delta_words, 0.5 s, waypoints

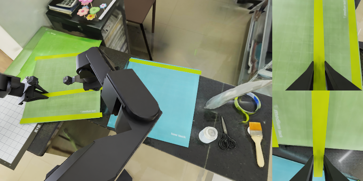R -204 666 345, -1 100 0, -16 0 99, 18. L -424 668 312, 60 79 10, 15 1 -99, 18. Camera 721, -4 90 44, 100 5 0

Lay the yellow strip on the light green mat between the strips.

R left 16 away 9 ccw 1 close 5 L left 15 down 5 ccw 1 close 3
